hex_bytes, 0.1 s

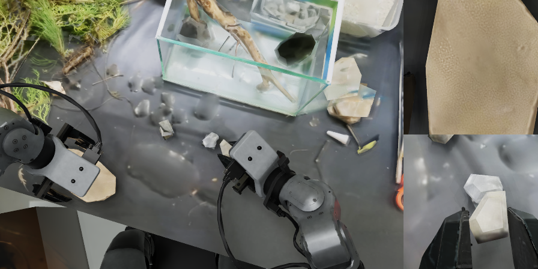R 80 660 93, -58 64 50, 66 0 75, 21. L -161 693 58, 36 90 -22, -50 -1 -87, 79. Camera 713, 5 98 18, 100 -6 0

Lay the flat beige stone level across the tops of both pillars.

800800800800800800FFF7FF7FC80C800800800000
